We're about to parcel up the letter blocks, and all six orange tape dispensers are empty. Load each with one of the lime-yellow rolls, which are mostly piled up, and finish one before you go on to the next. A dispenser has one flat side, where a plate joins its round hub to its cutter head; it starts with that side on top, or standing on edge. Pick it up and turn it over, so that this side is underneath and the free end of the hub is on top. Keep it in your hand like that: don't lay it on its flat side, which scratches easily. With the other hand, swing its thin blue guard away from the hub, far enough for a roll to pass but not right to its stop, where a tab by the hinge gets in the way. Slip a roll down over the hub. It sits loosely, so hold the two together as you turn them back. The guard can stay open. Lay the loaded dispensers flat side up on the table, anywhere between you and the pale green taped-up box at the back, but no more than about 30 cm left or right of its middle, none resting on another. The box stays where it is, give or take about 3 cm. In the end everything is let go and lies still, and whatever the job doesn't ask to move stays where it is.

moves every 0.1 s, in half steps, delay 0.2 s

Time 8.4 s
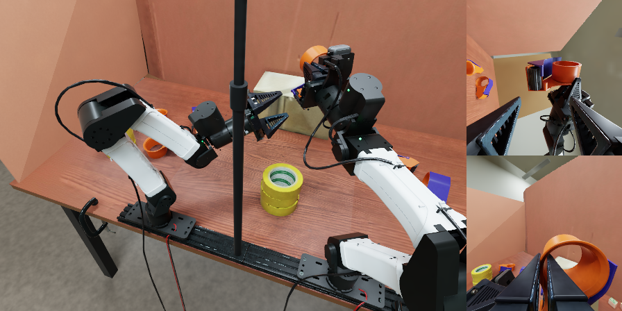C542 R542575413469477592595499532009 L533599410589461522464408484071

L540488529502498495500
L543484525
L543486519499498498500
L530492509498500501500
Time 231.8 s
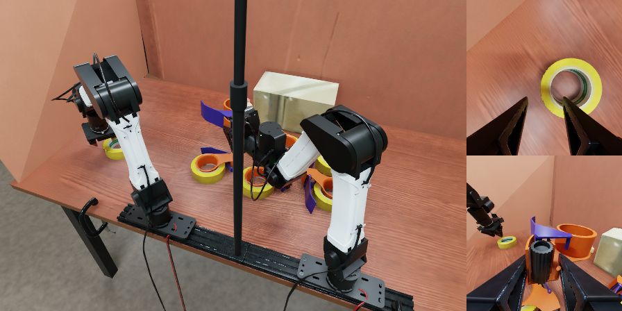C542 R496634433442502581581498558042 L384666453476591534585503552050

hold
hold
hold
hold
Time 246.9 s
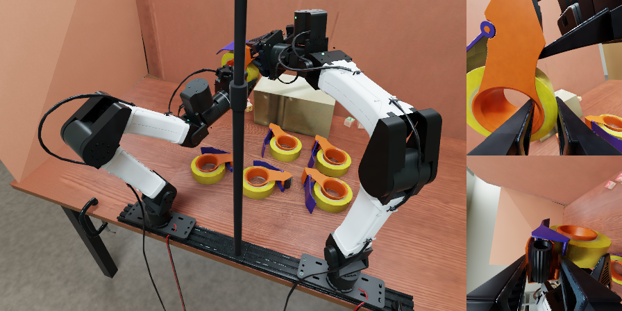C542 R509577438432519570530595503041 L513598444569475568572533440029

L503496503
L503496503
R500502500500500500518 L503496503
R500502500500500500518 L503496503
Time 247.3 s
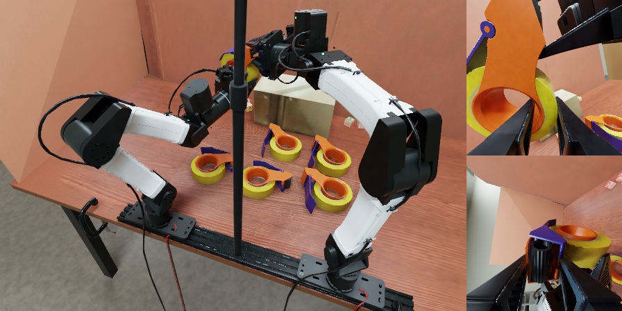C542 R509577438432519570530595503041 L513598444568475568572533440029

R500502500500500500516 L503496503
R500508500 L498488501
R500508500 L498488501
R499508498 L498488501
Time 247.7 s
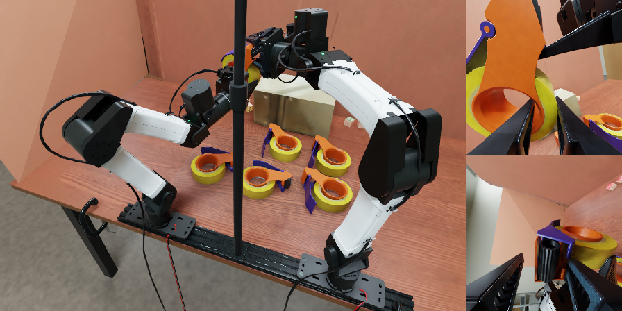C542 R509576439432518571530595504058 L513599444569476569572532439029

R499508498 L498488501
R498510496497498499500 L498490501
R511518485495494498500 L498490501
R521526474492492497500 L498490501
R539520453495492498500 L500490504
R556510437 L502490506503500501490
R555502444497500499500 L509508522492500512490
R543502458497502499500 L514528538482498525490
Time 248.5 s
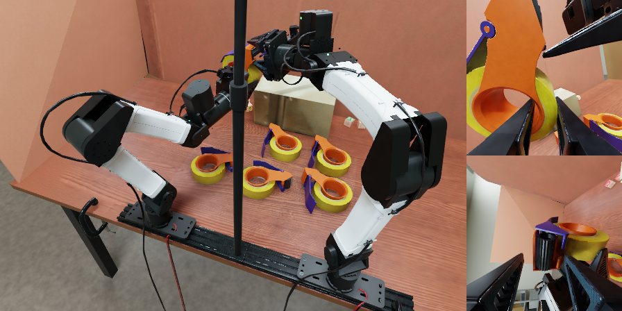C542 R513576434430519569530595504058 L514599444569477569572532439029

R526518478 L510562559471494538490
R517534493491502499500 L504582568463494546490
R505532496491502499500 L497592566456494551490
R500520494493500499500 L491590562453496552490
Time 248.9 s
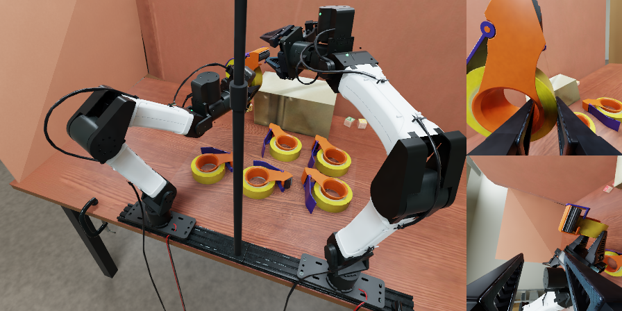C542 R518572429431517570530595506058 L515613454567508574568534435029

R500516494 L483582553453498552490
R502516495 L478578551452500551490
R503512497 L472578542449502550490
R503512497 L468584537447504550490
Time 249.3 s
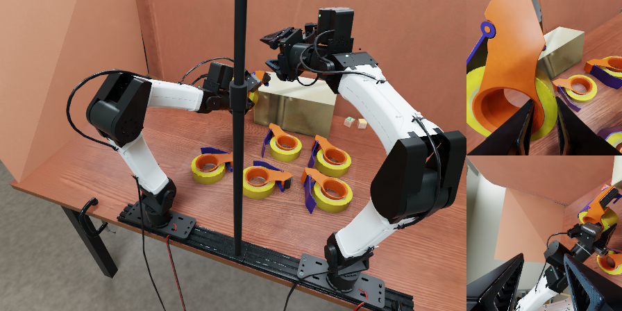C542 R518573429431518570530595505058 L511636463549562561558529424029

R503512497 L460594523443504550490
R503512497 L454602515440504549490
R503510497 L458604503447502540490
R503510497 L461602495456502529490
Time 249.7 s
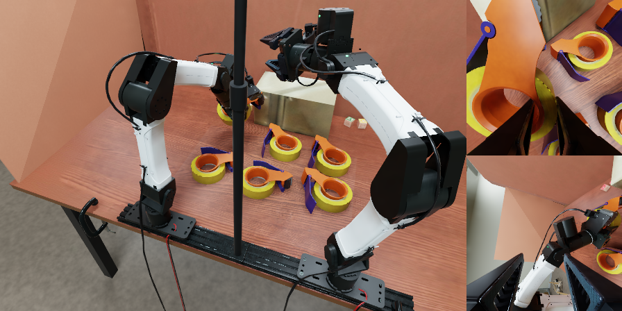C542 R518573429431519570530595504058 L503654465524592529550514415029

R503510497 L473570492473500518490
R501510497 L483542496486500508490
R502512499 L491512499
R501510502 L493502503
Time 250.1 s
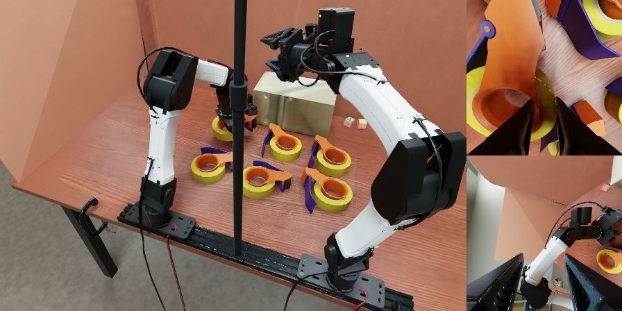C542 R518573428431519570530595504058 L500666464515598514548505413029

R501506502 L492502501
L491502499
L493502499
L493502499
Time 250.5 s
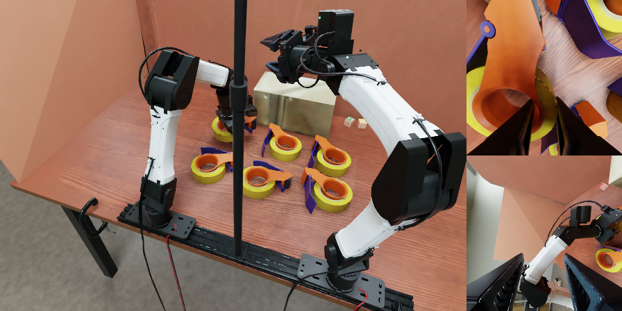C542 R518574428431519570530595504058 L500666464515598515548506413029

L495502498
L497502497
L497502497
L498502496
L498502496
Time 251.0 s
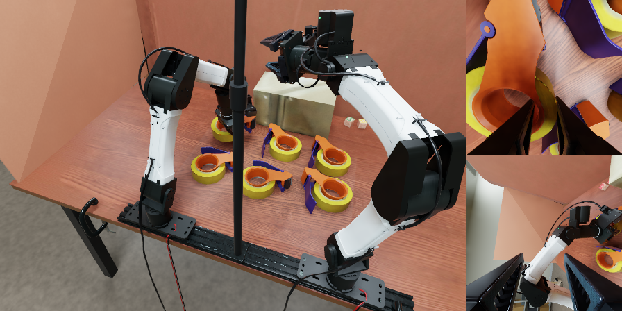C542 R518574428431519570530595504058 L499666464515598514548505413029

L498502496
L498502496
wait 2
L500512489495504498490
L503524481491508495490
L500538480491510495490
L497552482491510495490
L495560483492506497490
L493560483491504499490
L494548485494502500490
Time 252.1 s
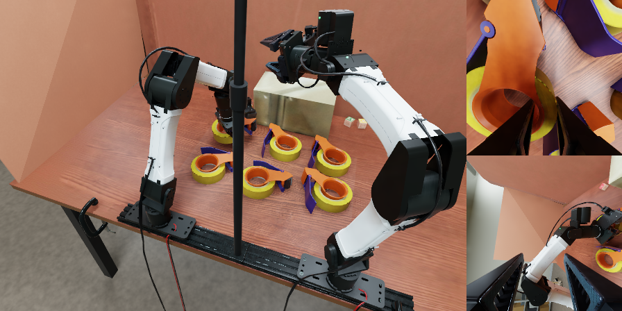C542 R518574428431519570530595504058 L499671464517598513546503411029

L494540490496502502490
L496518495500502500518
L499502503504500498518
L500494500504500498515
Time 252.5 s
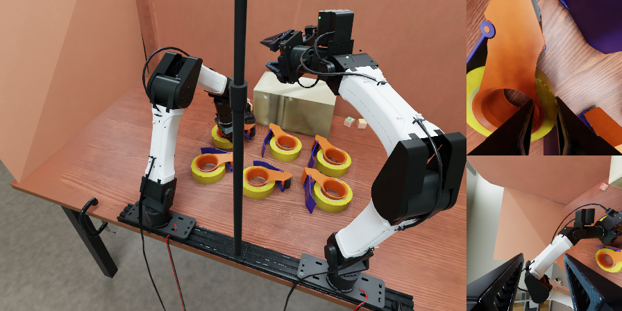C542 R518574428431519570530595504058 L499675465517598513545504411031

L498488496
L490472487500498500500
L481456480498496501500
L468420470503488501500
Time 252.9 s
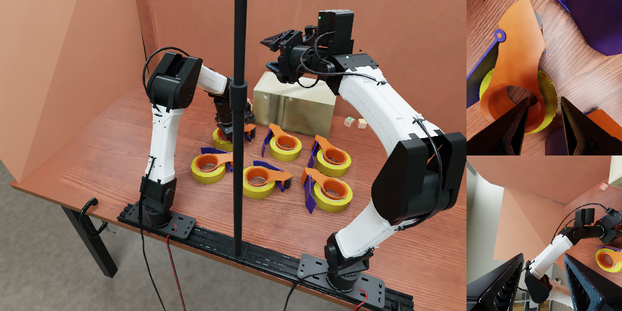C542 R518574428431519570530595504058 L498673464517598513545504411045

L457396464508480499500
R500500500500500500522 L445376452519470494500
R500500500500500500522 L434376435524462490500
R500500500500500500511 L428384426526458485500
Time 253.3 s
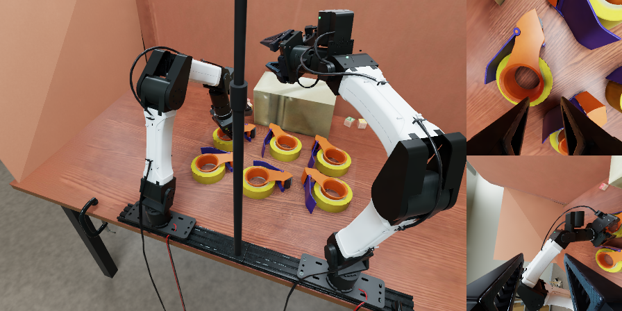C542 R518574428431519570530595504074 L492654459519596522552510415045

L432388431529456481500
L437398433531462476535
L444408433530466474535
L455442445520476481516
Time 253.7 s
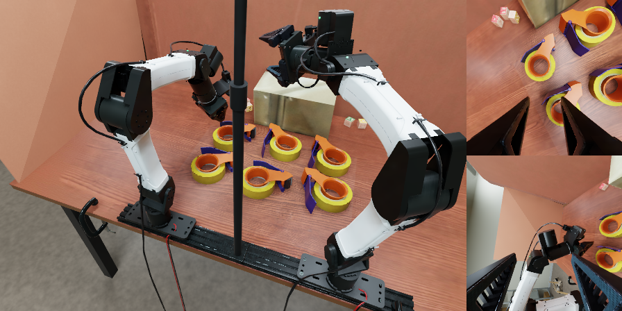C542 R518574428431519570530595504080 L484632450524587544567518428064

L470472460510482487500
L482512477498488496500
L489532485492492501500
L491536489490494502500
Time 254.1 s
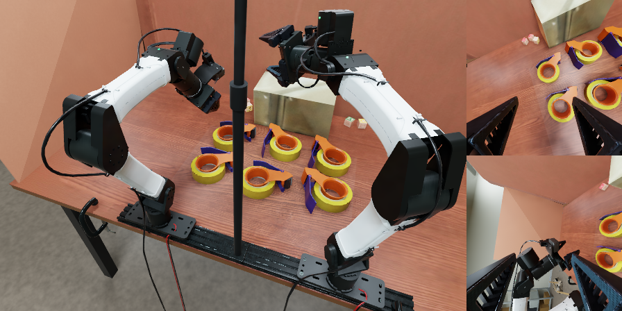C542 R518574428431519570530595504080 L479619444528576559575521437080

L494532490490496502500
L495532489490496502500
L495532489490496502500
L494526492492498501500
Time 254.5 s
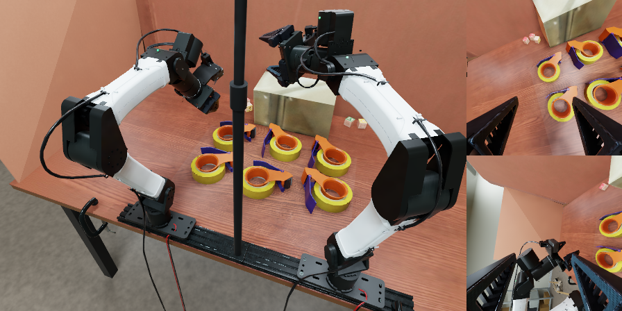C542 R518574428431519570530595504080 L478620444527577558575520438080

L498514494
L499506498
hold
hold
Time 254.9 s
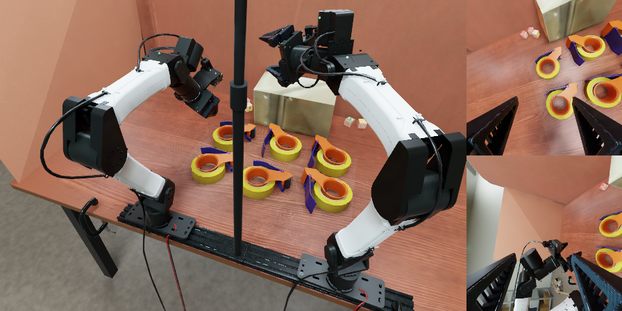C542 R518574428431519570530595504080 L478623443526579556576519438080

hold
hold
hold
hold
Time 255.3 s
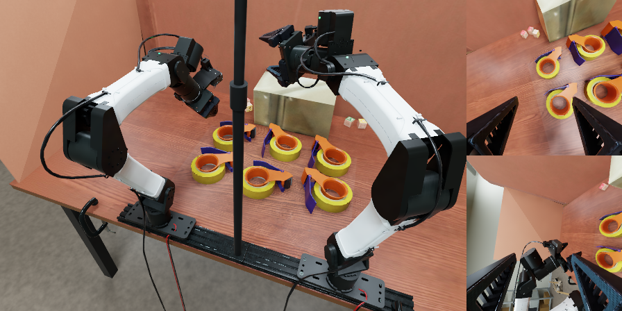C542 R518574428431519570530595504080 L478623443526579556576519438080

hold
hold
hold
hold
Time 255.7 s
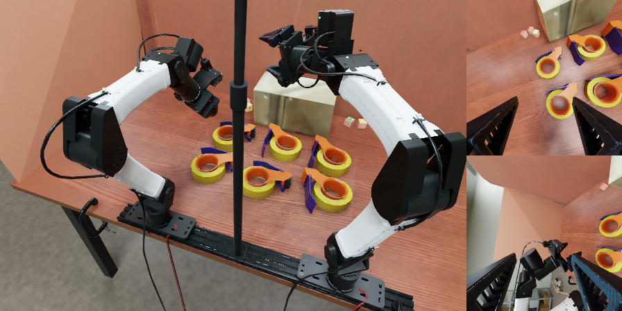C542 R518574428431519570530595504080 L477623443526579556576519438080

hold
hold
hold
hold
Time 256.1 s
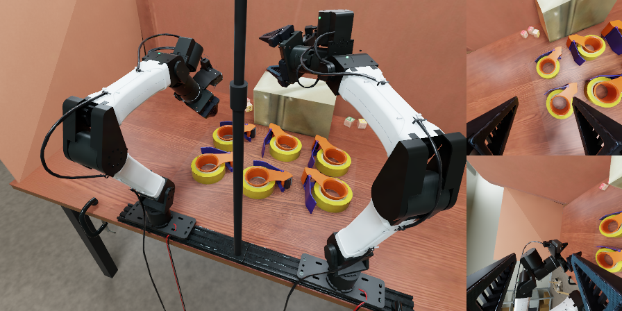C542 R518574428431519570530595504080 L477623443526579556576519438080

done
